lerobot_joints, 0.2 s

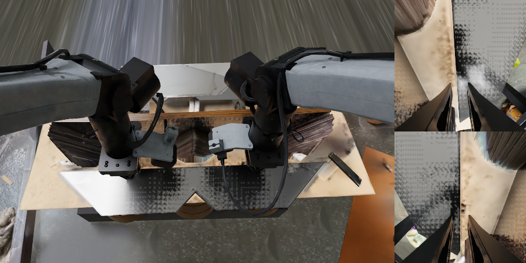R joints 31 114 76 -56 -3 -60, 284 -127 17, -10 0 -100, 100 2 -10, 28. L joints -32 112 73 -56 3 58, 275 132 17, -10 0 -100, -100 -1 10, 29. Camera 58 6 547, 49 -2 -87, -3 -100 1
{"right_j1.pos": 31.2, "right_j2.pos": 113.9, "right_j3.pos": 75.7, "right_j4.pos": -56.3, "right_j5.pos": -3.0, "right_j6.pos": -59.9, "right_grip.pos": 28, "left_j1.pos": -31.7, "left_j2.pos": 112.2, "left_j3.pos": 73.1, "left_j4.pos": -55.8, "left_j5.pos": 2.8, "left_j6.pos": 57.8, "left_grip.pos": 29}

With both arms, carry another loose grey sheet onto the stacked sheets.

{"right_j1.pos": 31.2, "right_j2.pos": 113.6, "right_j3.pos": 75.0, "right_j4.pos": -56.8, "right_j5.pos": -2.7, "right_j6.pos": -60.0, "right_grip.pos": 27, "left_j1.pos": -31.7, "left_j2.pos": 112.2, "left_j3.pos": 73.1, "left_j4.pos": -55.8, "left_j5.pos": 2.8, "left_j6.pos": 57.8, "left_grip.pos": 27}
